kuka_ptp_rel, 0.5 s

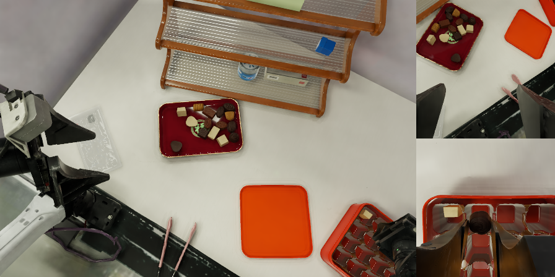R joints -17 81 41 -5 -6 -7, 339 -401 76, 70 -11 -70, -17 -99 -1, 26. L joints -2 35 69 -68 35 5, 135 213 319, 70 -56 -44, -51 -83 24, 86. Camera 150 -2 761, 23 14 -96, 51 -86 0

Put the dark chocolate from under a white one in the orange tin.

R: PTP_REL {A1 0.05, A2 1.51, A3 -1.67, A4 3.10, A5 0.03, A6 0.04}
R: GRIP(19.6)
